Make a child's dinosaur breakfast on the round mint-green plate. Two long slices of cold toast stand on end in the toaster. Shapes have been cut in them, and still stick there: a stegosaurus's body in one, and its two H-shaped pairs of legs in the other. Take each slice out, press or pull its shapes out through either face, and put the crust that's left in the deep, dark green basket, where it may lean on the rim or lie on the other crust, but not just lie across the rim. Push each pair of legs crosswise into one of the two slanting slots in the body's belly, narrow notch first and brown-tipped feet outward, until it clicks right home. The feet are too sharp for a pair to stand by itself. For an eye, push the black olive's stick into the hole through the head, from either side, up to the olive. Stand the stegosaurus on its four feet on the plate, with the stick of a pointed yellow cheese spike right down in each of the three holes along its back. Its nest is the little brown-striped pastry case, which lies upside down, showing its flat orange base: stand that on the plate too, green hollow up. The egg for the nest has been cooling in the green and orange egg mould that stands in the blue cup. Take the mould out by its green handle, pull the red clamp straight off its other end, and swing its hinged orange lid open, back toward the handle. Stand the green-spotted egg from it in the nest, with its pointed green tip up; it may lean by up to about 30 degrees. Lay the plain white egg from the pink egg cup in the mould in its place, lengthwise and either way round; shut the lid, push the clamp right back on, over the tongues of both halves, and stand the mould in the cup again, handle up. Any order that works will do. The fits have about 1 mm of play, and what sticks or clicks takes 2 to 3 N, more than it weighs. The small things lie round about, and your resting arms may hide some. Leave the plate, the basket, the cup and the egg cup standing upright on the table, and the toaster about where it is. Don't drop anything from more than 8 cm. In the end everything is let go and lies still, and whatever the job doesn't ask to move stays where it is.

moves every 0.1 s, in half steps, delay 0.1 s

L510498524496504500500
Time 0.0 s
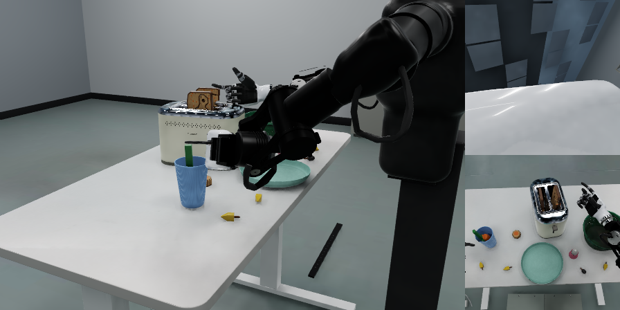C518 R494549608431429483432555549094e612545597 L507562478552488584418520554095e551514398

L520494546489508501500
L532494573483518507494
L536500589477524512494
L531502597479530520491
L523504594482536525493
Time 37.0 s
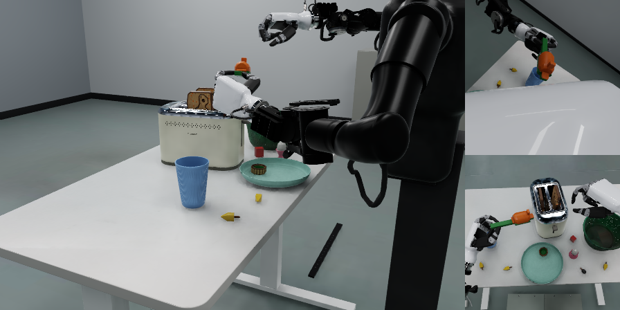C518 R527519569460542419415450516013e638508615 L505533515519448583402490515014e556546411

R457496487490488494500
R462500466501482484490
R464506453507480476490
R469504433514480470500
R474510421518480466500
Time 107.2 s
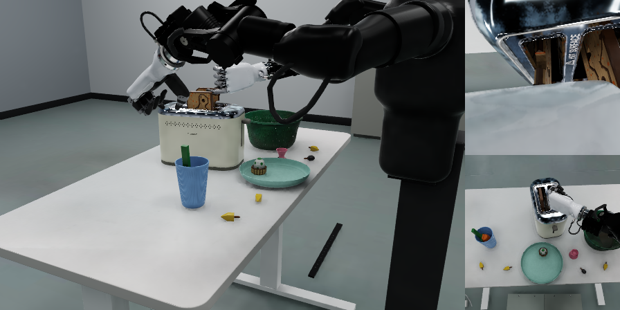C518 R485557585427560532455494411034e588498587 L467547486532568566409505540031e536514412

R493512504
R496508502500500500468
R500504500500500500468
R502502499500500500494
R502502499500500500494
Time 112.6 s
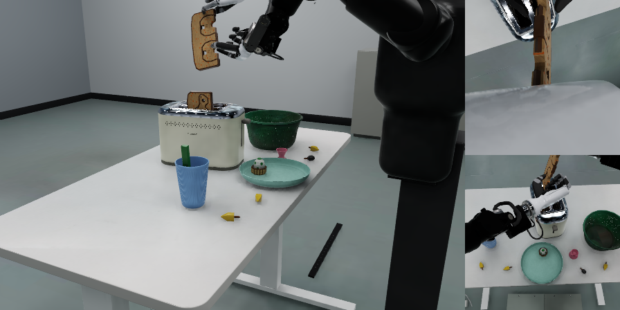C518 R482502585440578516444473422010e597478587 L490525572410515540543533584031e540472481

L499496507
L496498505
L491500505
L489500506
L495500503498500501466
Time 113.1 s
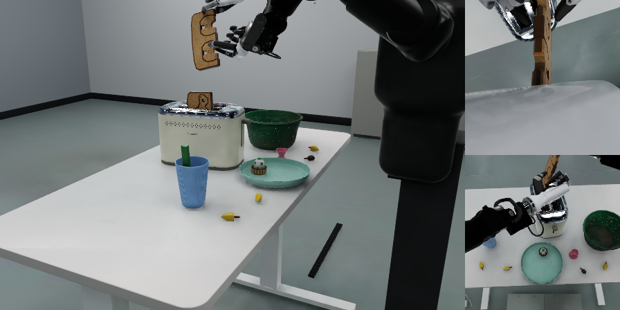C518 R482502585440578516444473422010e597478587 L489525573410515540543533584031e541472483

L497502499498500501466
L499502498500500500492
L499502498500500500494
L499502498500500500494
L499502498500500500494
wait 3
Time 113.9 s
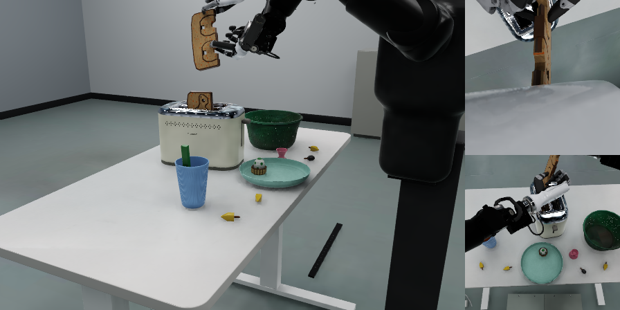C518 R482502585440578516444473422010e597478587 L488525573410515540543533584009e540473483

hold
L498500496
L496498493
L495498491
L497496490
L496496488
L496496488
L496496493
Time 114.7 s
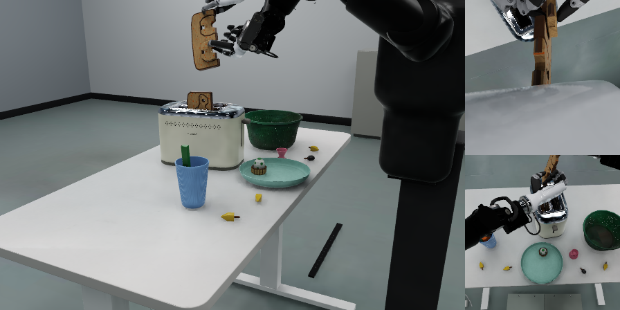C518 R482502585440578516444473422010e597479587 L487524571409515539542533584009e540472482

L498492496e508492502
L499492494e508492502
L504492498
L501494497
L500494496
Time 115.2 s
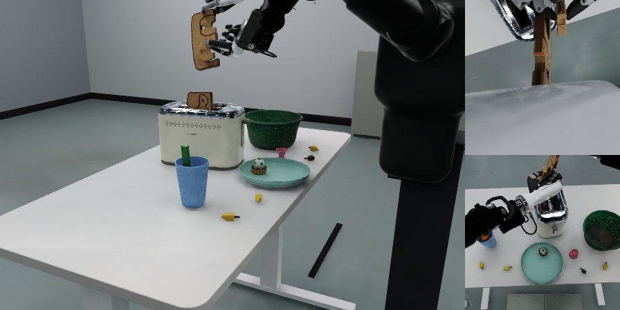C518 R482502585440578516444473422010e597479587 L485523569409515539542533584009e541471481

L501496497
L503496501
L504496503
L504496503
L502496504
L502496504
L501496502
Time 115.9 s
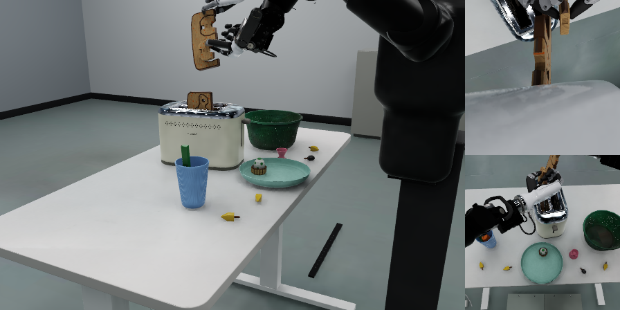C518 R482502585440578516444473422010e597479587 L485523568409515539542533584009e541470480

L501496502
hold
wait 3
L516492487
L529484473
L531488468500502491494
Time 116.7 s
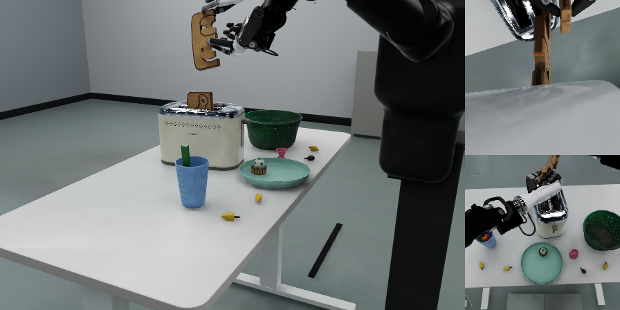C518 R482502585440578516444473422010e597479587 L487522567410515540543533584010e541469479

L525492471500502487494
L517500464501498472494
L514510459501498459494
L510522450499494455494
L509536445496490454494
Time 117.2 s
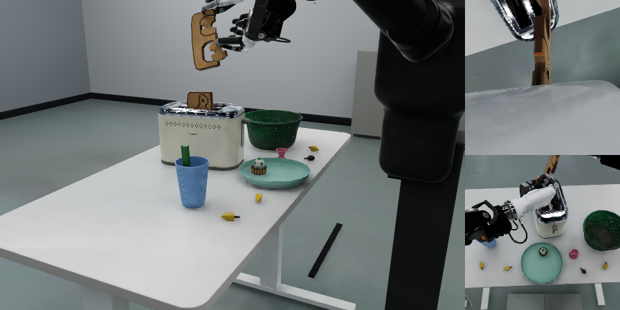C518 R482502585440578516444473422010e597479587 L494523558416536540549522584010e542463470

L512564446496488454494
L512584446496486454494
L518610448494484454494e455540467
L522622452494484455494e451552472
L524630451493482456494
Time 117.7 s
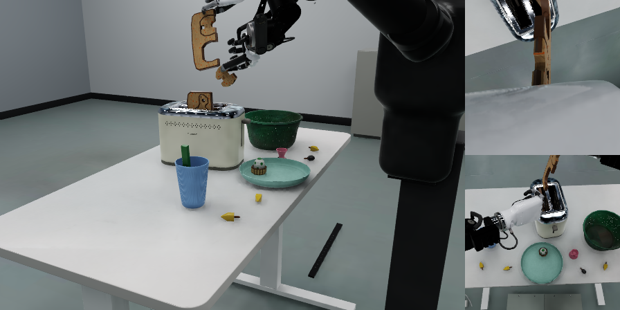C518 R482502585440578516444473422010e597479587 L498537548431565532547507588010e537465462

L533630460490484456494
L546628471490488456494
L551628473488490456494e461572496
L557624474486488456494e465576494
L555624466484484457494
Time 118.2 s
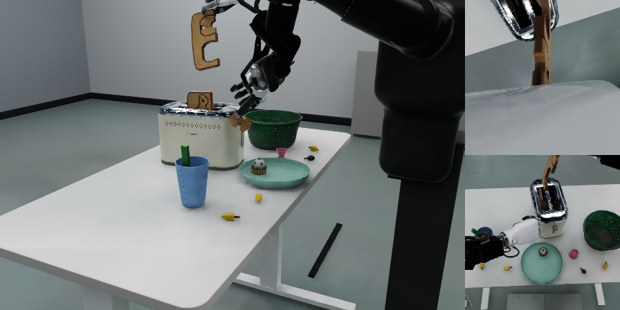C518 R482502585440578516444473422010e597479587 L508570539461590518535497594010e527481462

L556604473484488461494
L558590476486490465494
L543560482490490476494
L535544484491492482494
L519522492494496489494e495516496
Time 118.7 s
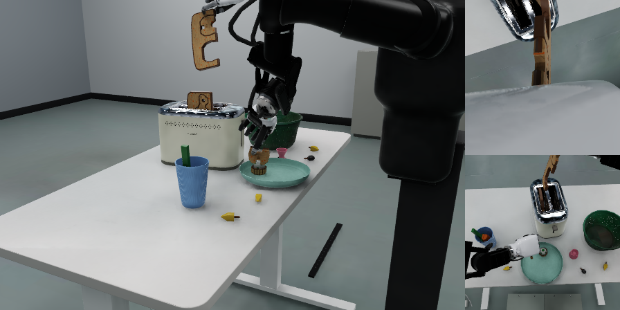C518 R482502585440578516444473422010e597479587 L519590534487599504523499597010e523492463

L510510497e496510493
L500506496
L501504497
hold
hold
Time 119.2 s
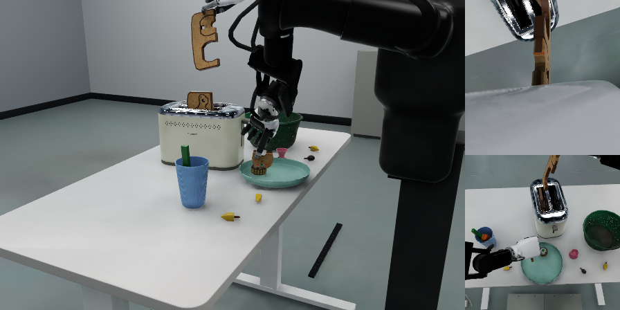C518 R482502585440578516444473422010e597479587 L521592533490599503522500598010e523495463

L501518497
L501532497
L504530498
L504524498
L502522499
L502520499
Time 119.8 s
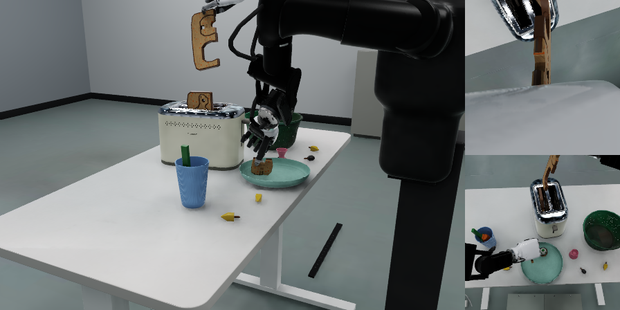C518 R482502585440578516444473422010e597479587 L520597533490599502522500598010e523498464

L503516501
L502514499
L502514499
L502514499
L503508501
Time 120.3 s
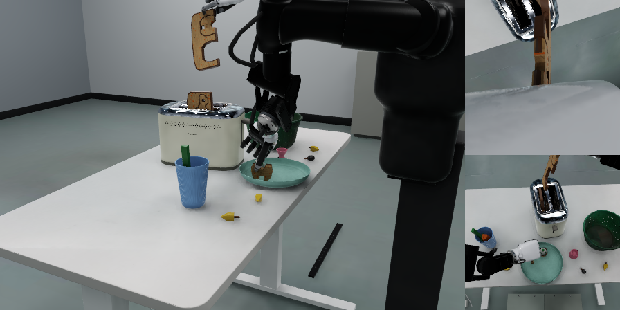C518 R482502585440578516444473422010e597479587 L520601533490599502522500598010e522502465

L502508499
L500508500
L500506500502502499528
L502504499500502500528
L503504496499500498518
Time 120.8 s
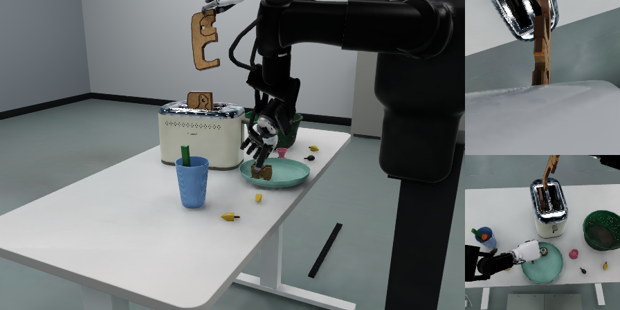C518 R482502585440578516444473422010e597479587 L520602533490599503522499597013e522503465

L502502499500500500505
hold
hold
hold
hold
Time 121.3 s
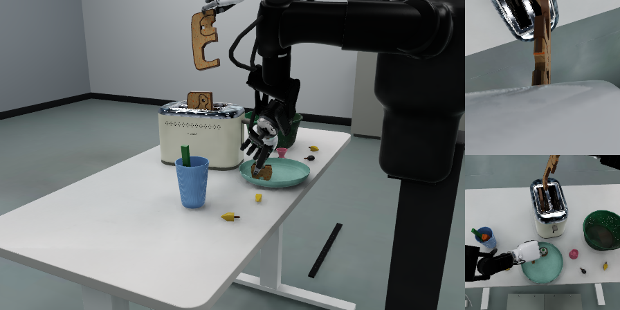C518 R482502585440578516444473422010e597478587 L520603533490599503522499597028e522503465

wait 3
L502476499
L500452500
L494432506500498504500
L491426509501498506500
L488422511499502516500
L482424509496506527500
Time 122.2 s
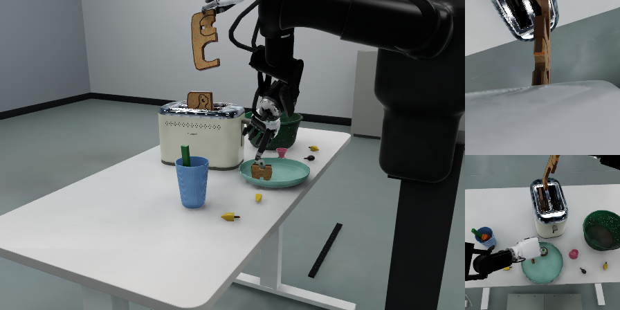C518 R482502585440578516444473422010e597478587 L521591533487599502522501597028e524492463

L476404515497514538500
L469388519497520545500e526426481
L463376529503520544505e527430474
L462376531505518540505
L462376538509518538500
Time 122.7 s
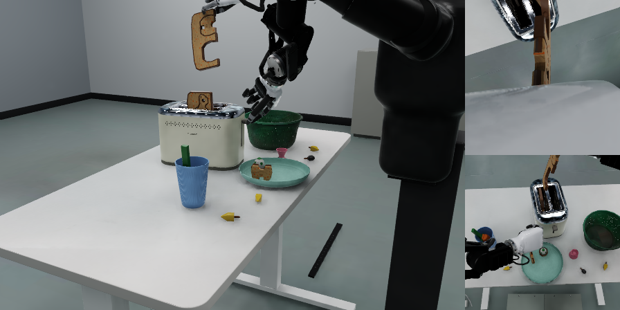C518 R482502585440578516444473422010e597478587 L515567537456589504534512593030e529476460

L463376545513520536500
L464380551516518535500e520468478
L461380555518514534500e518476486
L460390557518512534500
L465392566520512537500
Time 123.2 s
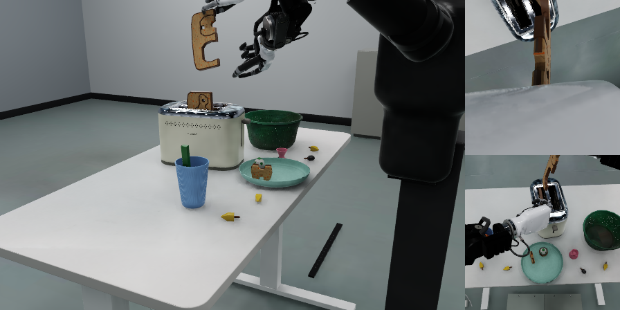C518 R482502585440578516444473422010e597478587 L507541548434572521544514589030e535467457

L469406573516512539505
L471418577515510542505
L476440574511506542500e527494572
L480460569506504542500e532498582
L492472558498510539500
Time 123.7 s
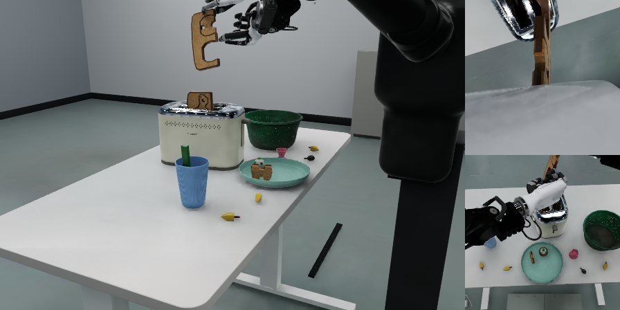C518 R482502585440578516444473422010e597478587 L497520564416542535545518587032e539465467

L493484542495510537500
L490488524496506527500
L492494515498506517500e523498535
L495494507500504509500e520496525
L508490511
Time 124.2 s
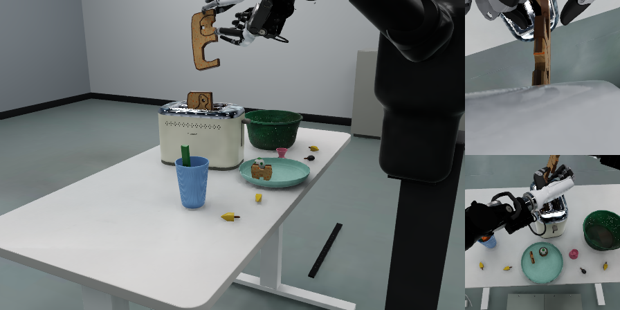C518 R482502585440578516444473422010e597478587 L493516573410518540544533584032e543466478

L503494505
L499496503
hold
hold
hold
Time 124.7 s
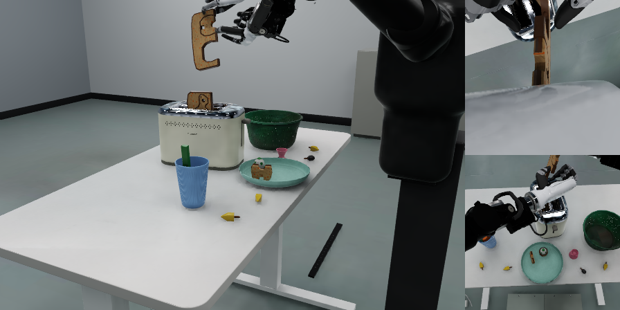C518 R482502585440578516444473422010e597478587 L494515574410517541544533583032e544466480

L496498502502502504500
L491498505505504509500
L482500509507504510500
L479500511506502508500
L483502507e502512517
L488500507501502502500e506508515
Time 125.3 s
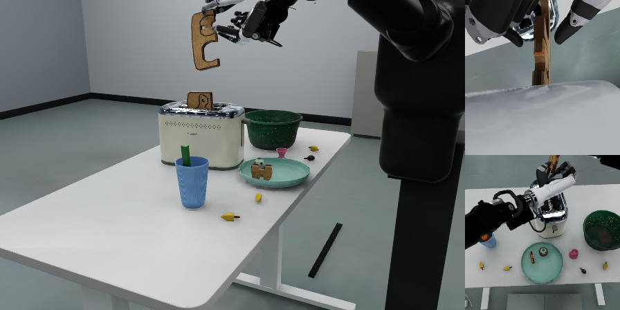C518 R482502585440578516444473422010e597478587 L491514576411509544544532584032e543469481

L493496513
L489496508
L489500506501500502500
L493500504
L493500504
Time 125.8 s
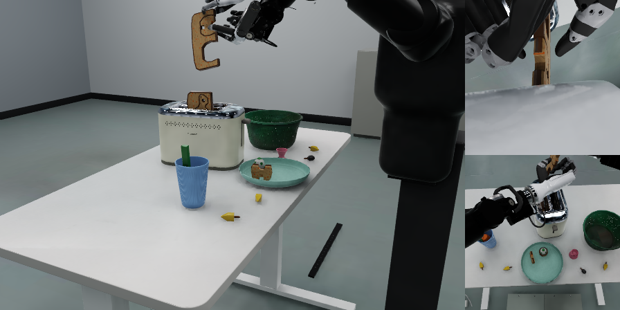C518 R482502585440578516444473422010e597478587 L488513578411508545545532583032e543471484

L491500505
L491500505
L495502503498500501465
L497502499498500501465
L497502499500500500491
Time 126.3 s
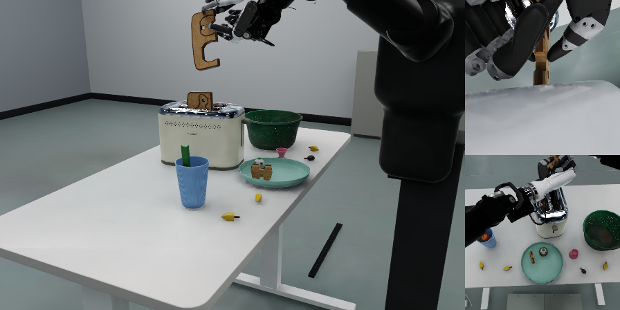C518 R482502585440578516444473422010e597478587 L487513579411507545545532583011e542472484

L497502499500500500493
L499502498500500500493
L499502498500498500493
hold
hold
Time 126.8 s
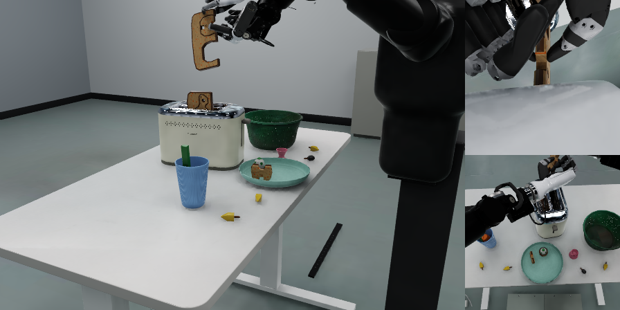C518 R482502585440578516444473422010e597478587 L487513579411507545545532583010e542472484

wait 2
L498500496
L496498493
L494498489
L492496489
L493496488
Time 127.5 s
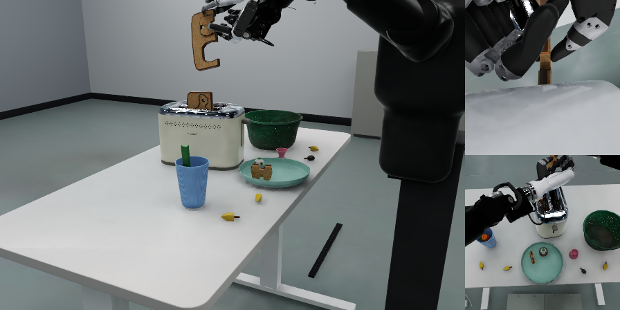C518 R482502585440578516444473422010e597478587 L486512578411507545545532584010e542471484

L493496488
L495498491
L496494493e506494503
L495492491e508494502
L496494493
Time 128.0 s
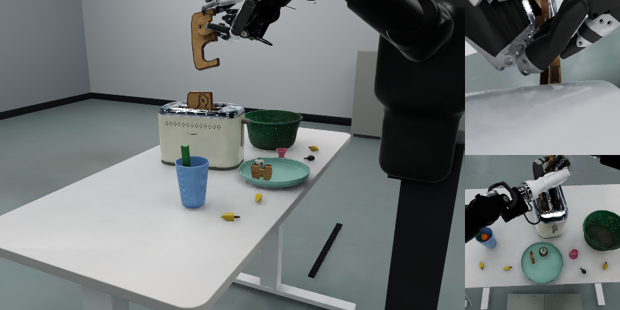C518 R482502585439578516444472422010e597478587 L485512575411508545545532584010e542470483

R502504504 L494494494
R502504504 L493494490
R502504504 L494494492
R500502504 L495494496
R501502506 L496496497
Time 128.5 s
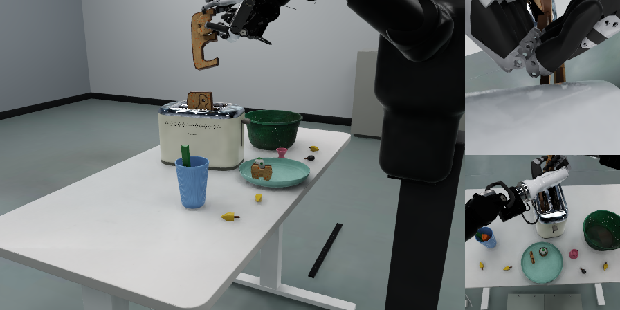C518 R482502584439578516444472422010e598478587 L485511574411508545545532583010e543469482

R500502504 L496496497
L496498497
L496498497
L496498497
L496498497
L514496493
L533496489
L541504478
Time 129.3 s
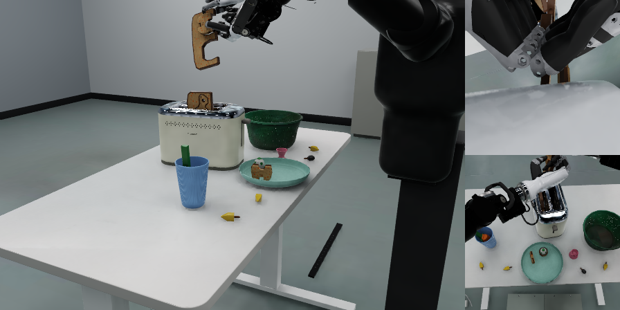C518 R482502584440578516444473422010e598478587 L486511573411507544544532584010e543468481

R499498503 L540512470
R500498496 L527516465502496490493
R501500493 L522516468506490481493
R500500496 L532526463513492473493e474498455
R500500496 L546536458516494467493e450514431
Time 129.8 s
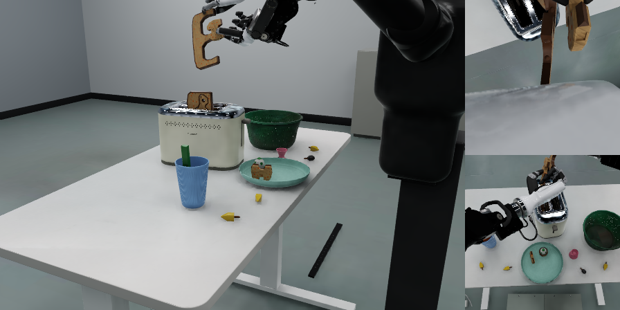C518 R482502585440578517443473422010e598478587 L494515566410515541544526586010e544464476

R500500496 L552552441515496460493
L563560435512500458493
L567562438501502459493
L568558446494504463493
L577554461483508468493e495502460
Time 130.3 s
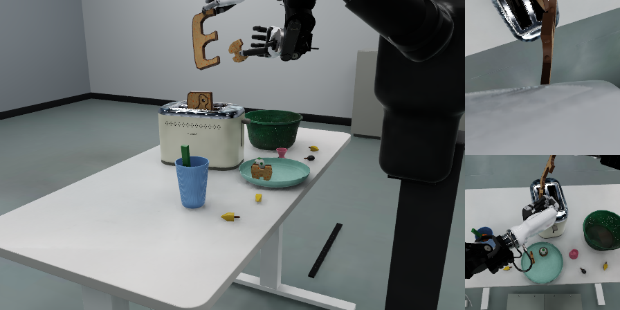C518 R482502585440578516444473422010e598478587 L511529552420541543548504587010e534469460

L579554469473510471493e499496469
L568566475466504470493
L568570487462502470493
L560584498464498471493
L550592505470494469493
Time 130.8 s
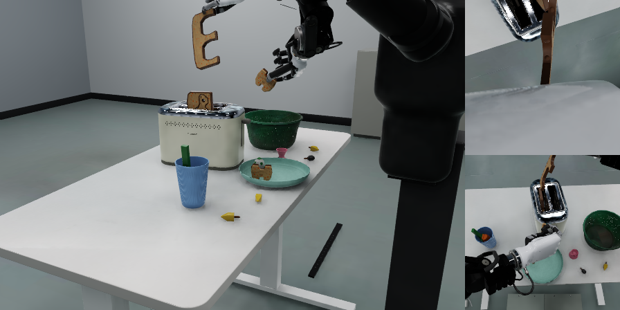C518 R482502585440578516444473422010e598478587 L528544545436570530553512584010e534468457

L539612509474490464493
L533622512480488463493
L532628510487486459493e461600541
L532626510494486458493e461612525
L528616501498490462493
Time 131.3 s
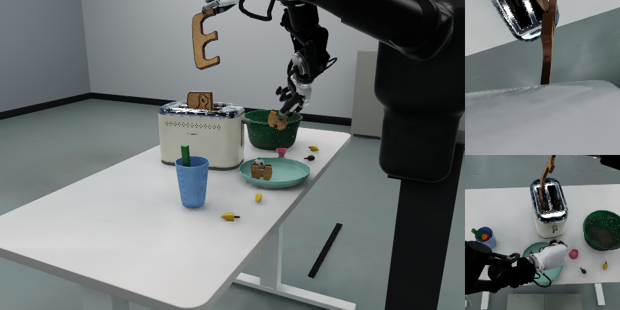C518 R482502585440578516444473422010e598478587 L538573548463592509549511587010e529483470

L534600500502496470493
L527570499502498478493
L521550500502498483493
L510524502502500492493
L503508501
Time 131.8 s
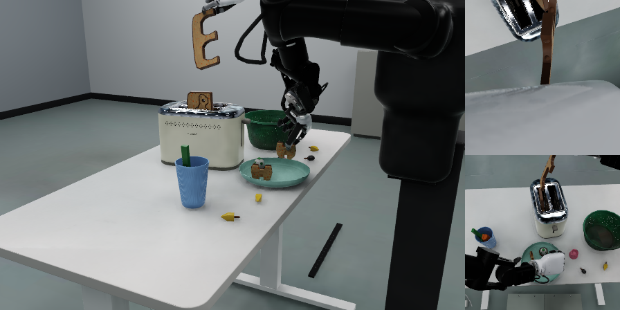C518 R482502585440578516444473422010e598478587 L544591548483598509547501588010e525500472

L500498504
L500498504
L499498503
L497498504
L497498504
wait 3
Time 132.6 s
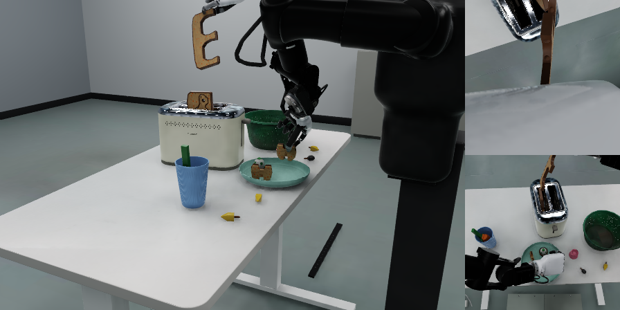C518 R482502585440578516444473422010e598478587 L544592547483598509547500588010e525501472

L501516502499500498493
L503528501498500496493
L504528498
L504524498
L502522499
L501520497499500498493
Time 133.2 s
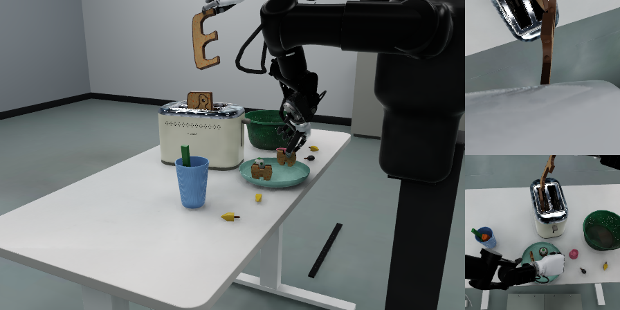C518 R482502585440578516444473422010e598478587 L545597548485598508547500588010e525504474

L501514497e498520492
L501514497e497518490
L497516495
L498514496
L501510497
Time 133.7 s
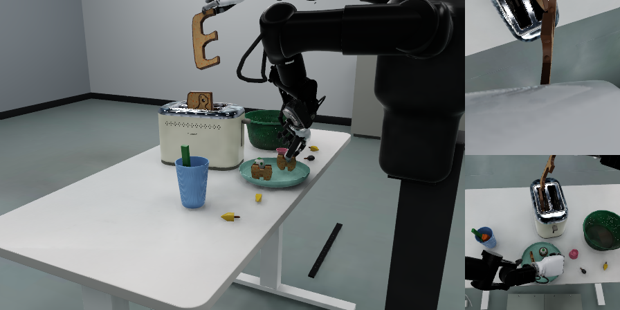C518 R482502585440578516444473422010e598478587 L545601548485599508547499588010e525509473

L502508499
L499508498
L499506498499500498528
L499502498499500498528
L499502498498498501518
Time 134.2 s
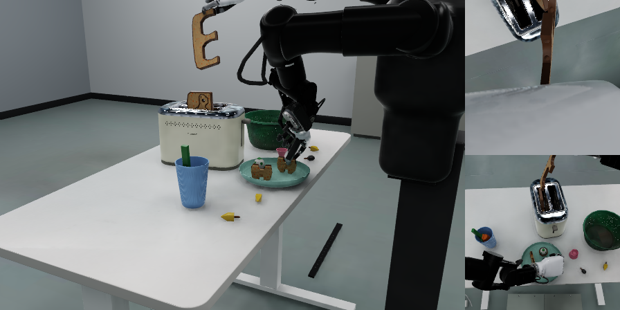C518 R482502585440578516444473422010e598478587 L545602548486599508547499588020e525510473

L499502498498498501505
hold
hold
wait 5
R521510500502508499493 L500490500
R540520499506516499493 L500482500
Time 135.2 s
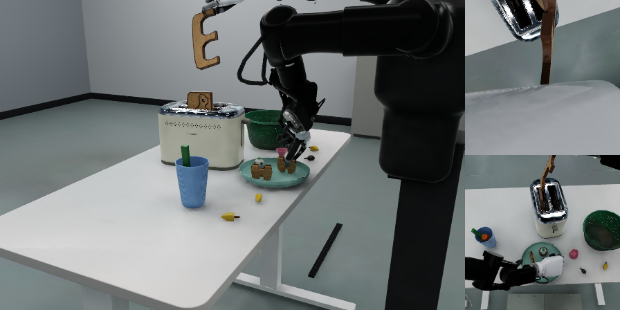C518 R482503585440578517443473423010e599477587 L545602548486599507547500588028e525509473

R562542510516522496493 L498472501
R571558519526526493493 L496466500
R574572538533526489493 L496466500
R570574547535522488493 L495470498
R572576564538516487493 L496476500
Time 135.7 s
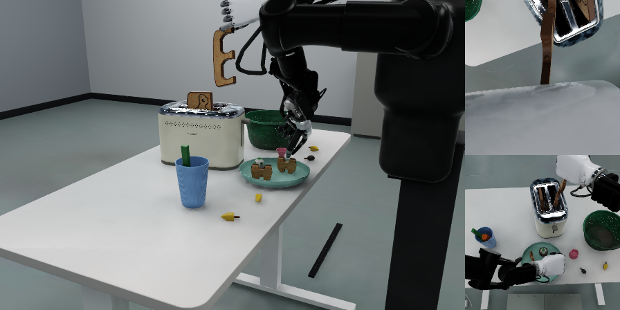C518 R496514589448575541428488431010e609468588 L545596548486599507547500588028e524505472

R577576568540508486493 L496482500
R587572567539506488493 L496492500e496500488
R594572559539504488493 Le497506490
R585566545536502492493 L497504495
R574560538533502494493e484496483 L496502497
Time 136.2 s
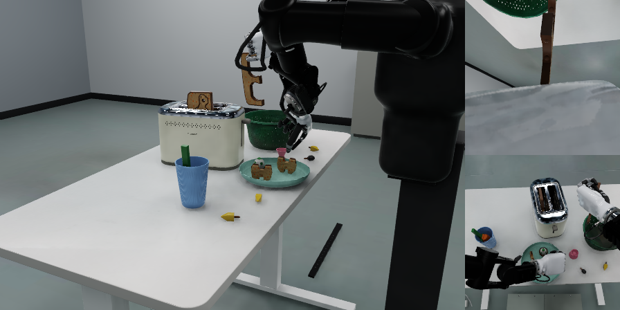C518 R519534606460557572423522440010e614466590 L545592548486599507547500588028e524503470

R554548526524502494493e472496477
R536536517521500493493
R515518508512500498493
R506510503
hold
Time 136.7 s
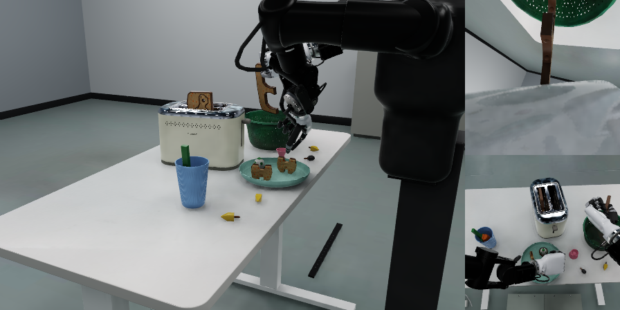C518 R529543611462545581424534446010e610466587 L545592548486599507547500588028e524503470

hold
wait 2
R496524497
R489548492
R484568488
R484572488
